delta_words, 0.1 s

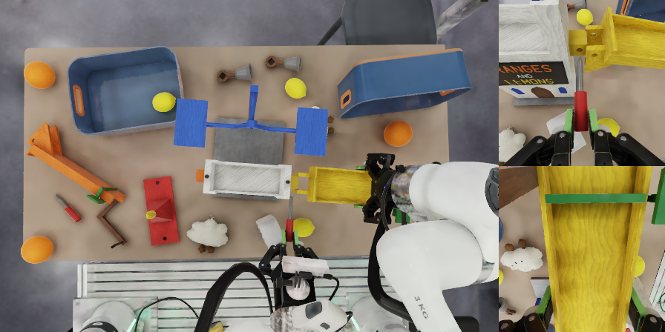R 261 750 -23, -21 98 1, -7 -1 -100, 77. L 98 721 -130, 4 71 70, 100 0 -6, 16. Camera 931, 2 100 3, 100 -2 0

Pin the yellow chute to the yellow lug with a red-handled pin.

R left 11 away 2 tipaway 0 close 40 L right 1 up 1 tipaway 0 close 16
